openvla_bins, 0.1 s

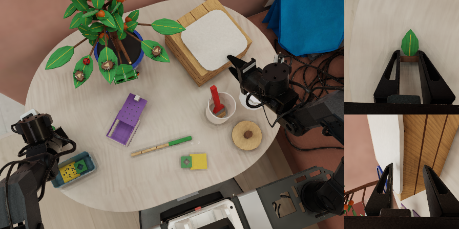R 166 -136 863, -51 -59 62, 28 57 77, 36. L -342 61 906, -26 -22 94, 84 -53 11, 25. Camera 910, 0 -22 -98

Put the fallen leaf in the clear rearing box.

128 128 128 128 128 128 91 128 128 128 128 128 128 50
